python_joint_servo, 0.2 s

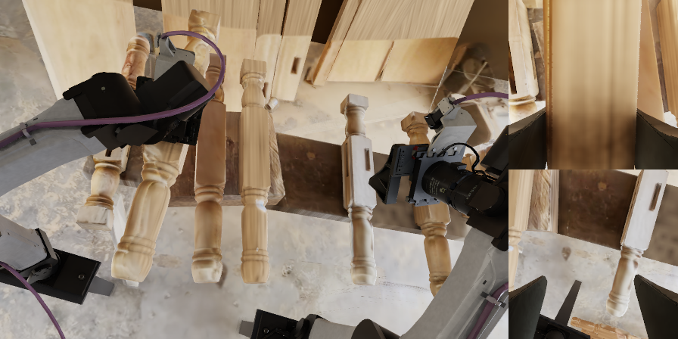R joints -11 88 121 -86 -24 -27, 302 -313 364, 63 30 -72, 42 -91 -1, 87. L joints -42 90 101 -66 -29 -40, 310 116 276, 69 4 -72, 11 -99 4, 66. Camera -10 -15 850, 44 -8 -90, 25 -95 21
right.servo_j([-0.193, 1.531, 2.118, -1.504, -0.422, -0.476])
right.gripper.move(0.087)
left.servo_j([-0.739, 1.578, 1.754, -1.156, -0.514, -0.698])
left.gripper.move(0.066)

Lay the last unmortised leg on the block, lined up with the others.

left.servo_j([-0.705, 1.581, 1.523, -1.063, -0.592, -0.834])
left.gripper.move(0.025)
